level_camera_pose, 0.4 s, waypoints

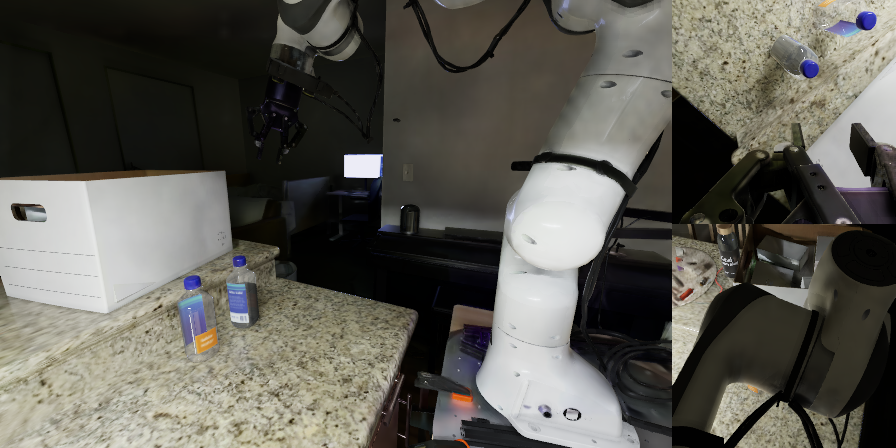R -151 -5 633, -29 96 0, -87 -26 -42, 40. Camera 407, 0 24 97, 100 2 0
R462499408471596500413474458040

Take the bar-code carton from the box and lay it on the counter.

R447496406463593499411464473032
